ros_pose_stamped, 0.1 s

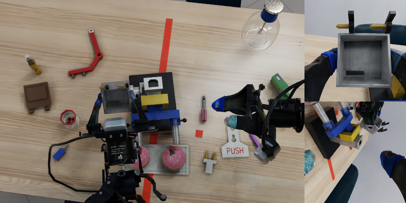R 290 -142 184, 1 91 -42, 2 42 91, 90. L 314 86 164, 97 22 8, 22 -98 0, 61. Camera 60 -25 895, 32 4 -95, 12 -99 0
right_pose: {position: {x: 0.2905, y: -0.1422, z: 0.1843}, orientation: {x: -0.011, y: -0.842, z: -0.539, w: 0.001}}
right_gripper: {position: 0.0900}
left_pose: {position: {x: 0.3140, y: 0.0861, z: 0.1644}, orientation: {x: -0.674, y: -0.076, z: -0.730, w: 0.080}}
left_gripper: {position: 0.0610}

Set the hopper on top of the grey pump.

right_pose: {position: {x: 0.2902, y: -0.1420, z: 0.1842}, orientation: {x: -0.010, y: -0.842, z: -0.539, w: 0.002}}
right_gripper: {position: 0.0911}
left_pose: {position: {x: 0.3159, y: 0.0813, z: 0.1672}, orientation: {x: -0.671, y: -0.074, z: -0.734, w: 0.080}}
left_gripper: {position: 0.0470}
